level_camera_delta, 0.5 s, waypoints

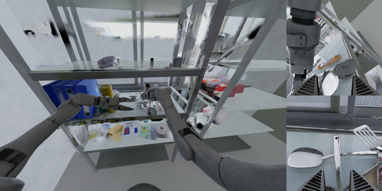R 8 426 728, -20 53 82, 97 0 23, 43. L -81 388 517, 85 39 37, -3 72 -70, 57. Base. Camera 541, 0 50 87, 100 -1 0

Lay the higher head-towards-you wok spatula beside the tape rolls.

R500500500500500500501 L500500500500500500501 B521509496
